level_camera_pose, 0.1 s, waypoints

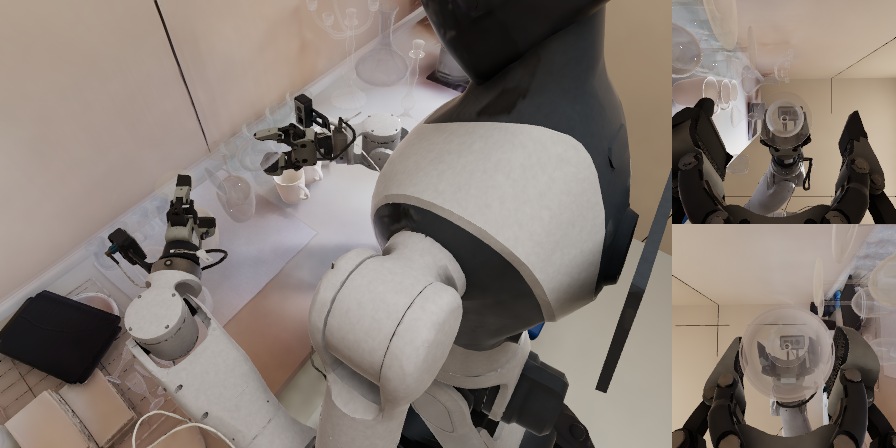R -152 528 593, -100 0 -7, 0 100 0, 69. L -261 528 464, -7 1 100, 0 -100 1, 95. Camera 815, 0 79 61, 100 0 0
R462632398400500493500600500069 L435632366493501600500400501095

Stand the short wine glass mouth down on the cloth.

R462632398400500493500600500046 L439632372494501600500400501095
